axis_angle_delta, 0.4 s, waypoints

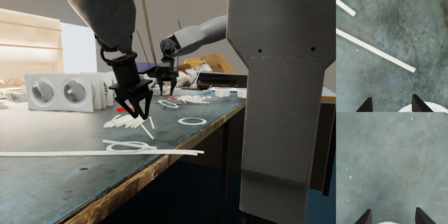R 483 -155 81, -17 31 -94, 89 45 -1, 39. L 321 213 68, -6 -33 -94, -98 18 0, 35. Camera -71 665 196, 54 -82 -20, -83 -55 0

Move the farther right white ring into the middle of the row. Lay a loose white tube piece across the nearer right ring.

right position: 4.1 -2.3 0.6; rotation: 0.00 -0.04 1.00 15.1; gripper: 4.0
left position: 0.2 -1.5 0.0; rotation: 0.01 0.02 1.00 25.0; gripper: 3.6
